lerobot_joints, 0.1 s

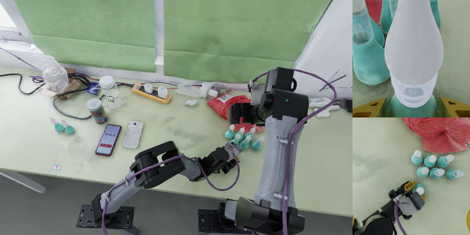R joints -13 77 98 -83 -7 -11, 276 -272 323, 48 2 -88, 0 -100 -2, 93. L joints -65 136 73 38 -9 -5, 274 -291 24, 53 -74 -42, -82 -58 0, 38. Camera -114 -37 871, 57 1 -82, 3 -100 1
{"right_j1.pos": -12.8, "right_j2.pos": 77.3, "right_j3.pos": 98.5, "right_j4.pos": -83.4, "right_j5.pos": -7.0, "right_j6.pos": -10.8, "right_grip.pos": 100, "left_j1.pos": -64.8, "left_j2.pos": 135.9, "left_j3.pos": 72.7, "left_j4.pos": 37.8, "left_j5.pos": -9.2, "left_j6.pos": -4.5, "left_grip.pos": 41}

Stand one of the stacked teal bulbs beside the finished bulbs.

{"right_j1.pos": -12.8, "right_j2.pos": 77.3, "right_j3.pos": 98.5, "right_j4.pos": -83.4, "right_j5.pos": -7.0, "right_j6.pos": -10.8, "right_grip.pos": 100, "left_j1.pos": -65.7, "left_j2.pos": 136.9, "left_j3.pos": 73.2, "left_j4.pos": 39.2, "left_j5.pos": -8.8, "left_j6.pos": -4.1, "left_grip.pos": 39}
